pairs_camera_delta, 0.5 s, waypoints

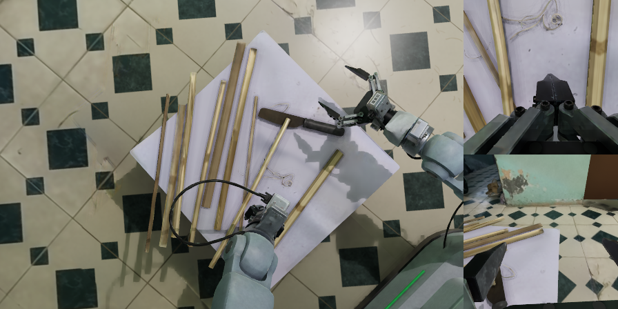R 229 -162 1274, -77 -57 30, 60 -80 2, 101. L 93 127 1357, 19 -25 95, 84 55 -2, 0. Camera 1407, 0 -4 -100

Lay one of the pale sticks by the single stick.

L: position x=-45 y=-35 z=+7 rotation rx=+0.1 ry=+0.0 rz=-4.9 grip=+23
